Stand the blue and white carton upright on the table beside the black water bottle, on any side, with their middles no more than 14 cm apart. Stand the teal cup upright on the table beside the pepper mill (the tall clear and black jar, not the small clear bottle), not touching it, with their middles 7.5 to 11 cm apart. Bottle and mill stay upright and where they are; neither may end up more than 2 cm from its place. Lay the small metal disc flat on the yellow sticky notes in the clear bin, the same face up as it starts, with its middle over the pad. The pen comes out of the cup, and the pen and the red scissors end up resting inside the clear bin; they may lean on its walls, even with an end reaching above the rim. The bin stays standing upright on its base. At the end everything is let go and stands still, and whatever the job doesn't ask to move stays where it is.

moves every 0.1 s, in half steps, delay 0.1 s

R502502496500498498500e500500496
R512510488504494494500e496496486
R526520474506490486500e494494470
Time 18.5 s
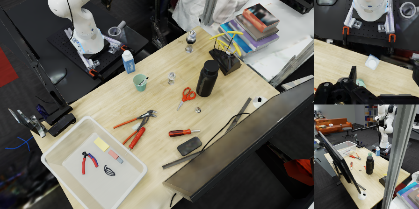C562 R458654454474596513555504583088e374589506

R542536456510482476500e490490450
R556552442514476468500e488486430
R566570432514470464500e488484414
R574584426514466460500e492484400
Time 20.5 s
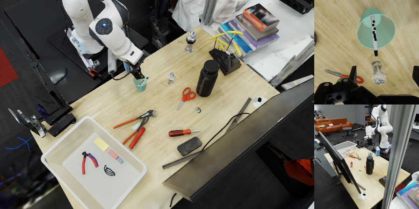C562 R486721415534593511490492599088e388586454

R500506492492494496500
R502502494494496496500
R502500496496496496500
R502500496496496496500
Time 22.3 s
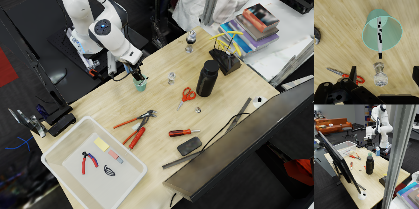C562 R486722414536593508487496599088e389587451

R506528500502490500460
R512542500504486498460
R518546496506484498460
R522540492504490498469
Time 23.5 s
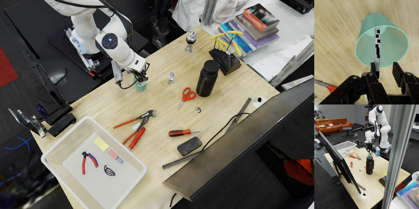C562 R488736418534593516476492597033e398592438

R516490476498504496467
R516488478498504496470
R516488478498504496481
R514490482498504498491
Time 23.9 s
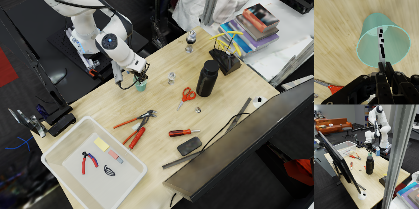C562 R489736416535593515477493597007e398592438

R510492488500502498493
R506496496500500500493
R502498500500500500493
hold
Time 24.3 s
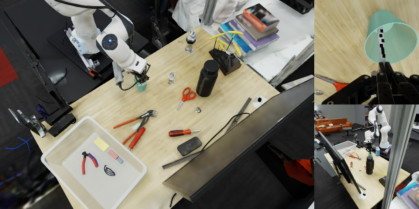C562 R490735414536592514478494597007e398592438

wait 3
R498482502
R498464502
R492432502
R484410502
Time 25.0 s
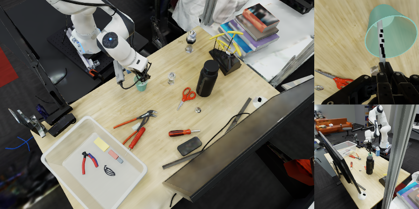C562 R493730415538592514477495597007e396590442

R476404502502502506493
R470406504502504508493
R472420510504504508493
R474430512504504506493
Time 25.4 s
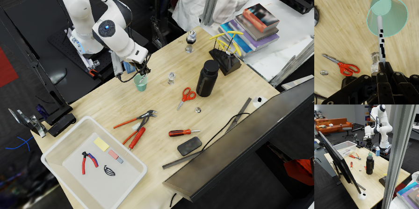C562 R492714414538592513477496597007e387587451

R476456512504502506493
R478480510504502506493
R478498512504502508493
R478508512504502510493
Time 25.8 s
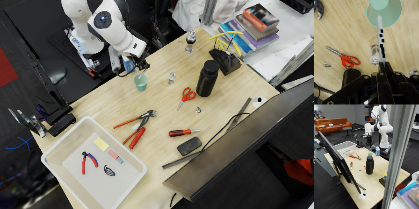C562 R492707413540591513477496597007e381587455

R478512512504502510493
R476514512504502510493
R480510508502504508493
R486506506502502506493
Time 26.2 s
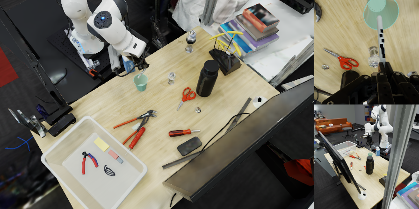C562 R490708414537592514477494597007e380588455

R492504506
R498504506
R500502504
hold
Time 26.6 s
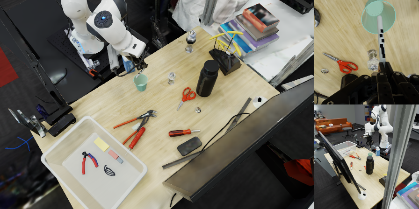C562 R489708415535593514478493597007e380587456

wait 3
R498480494498504502493
R496462486498508504493
R480444454496518512493
R466432424494526518493
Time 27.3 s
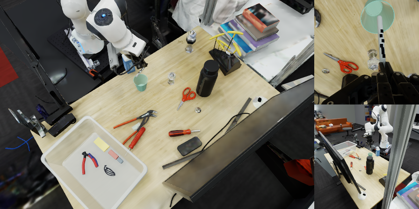C562 R489705414534593512481494598007e379587458

R458438404494526520493
R458448400494526522493
R460462404496524522493
R472478428496516518493
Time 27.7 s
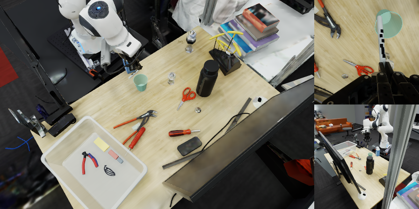C562 R482696401528596506495495600007e378586463

R472488426496516520493
R470494420496516522493
R466494408496518524493
R474496422496514520493
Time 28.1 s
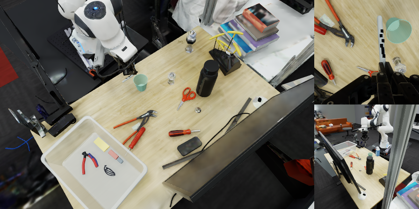C562 R478694393522597504503495600007e380585464

R474500418498514520493
R472504414498514520493
R470506404500516520493
R484504424500512516493
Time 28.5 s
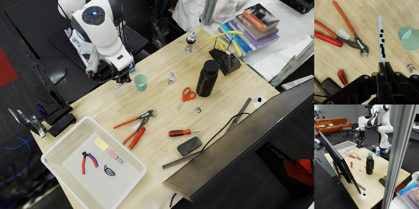C562 R472693381515599501511497599007e388583463

R488504422500510518493
R488506416498510518493
R482508404498510520493
R486506418496506518493
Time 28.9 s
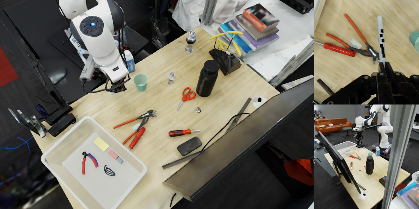C562 R466695370509600502522496598007e401582462

R486506412496506520493
R486508408494506522493
R480510396494508524493
R482510410492504524493
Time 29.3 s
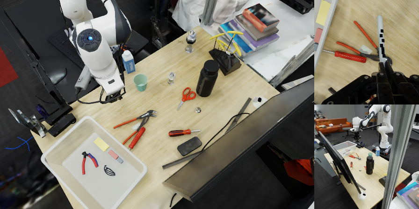C562 R462696360504600502529497596007e421583462

R482520410496504524493
R484526410498504522493
R480530402500506520493
R488526418498504514493
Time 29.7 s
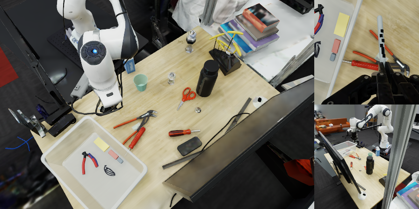C562 R456699349494600502535501594007e438590458

R490534418500504514493
R494540416500504514493
R492546408502506514493
R498540424502504512493
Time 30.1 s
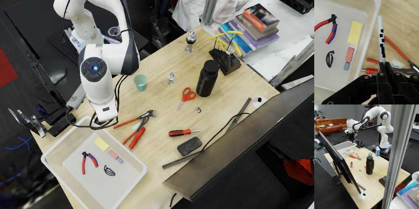C562 R451703340487599503541503591007e447597451

R498550424502504512493
R500560424502506512493
R498568418502508512493
R504560432502506510493
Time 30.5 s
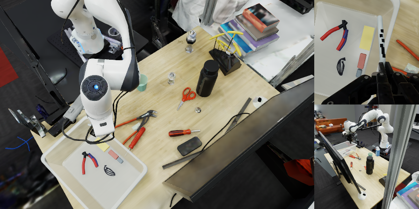C562 R447708332482598504545504589007e452605443

R502568434502508510493
R504576434502510510493
R504584432504512510493
R508572442502508506493
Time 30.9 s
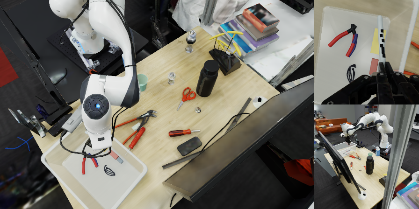C562 R443717323477597507551506586007e454616434

R508582444504508506493
R510588446504510508493
R512592448504510508493
R510602446504510508493
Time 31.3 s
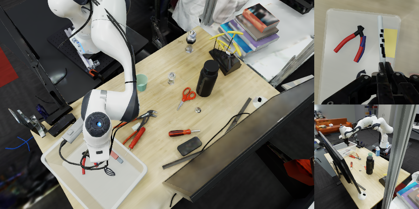C562 R439725317473596510556507582007e453626425

R510608450504510508493
R514596458504508506493
R518590466504506504493
R522582474506506504493
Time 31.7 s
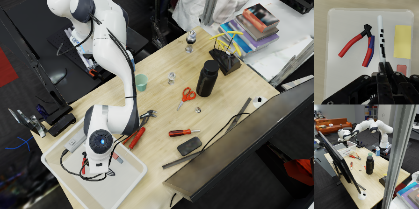C562 R436736311469594513561509579007e451637418

R526576478506504502493
R528564484
R528562488504500500493
R530558494
